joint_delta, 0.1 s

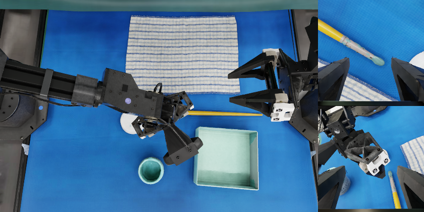R joints 0 -39 62 1 -7 22, 2 -137 236, 1 96 -27, 92 -11 -37, 59. L joints -6 22 3 4 58 51, -38 2 68, 5 -13 -99, -51 85 -14, 46. Camera -137 12 666, 22 2 -98, 1 -100 -1

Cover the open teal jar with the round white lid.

R499586433568563559500 L477471568513482595502
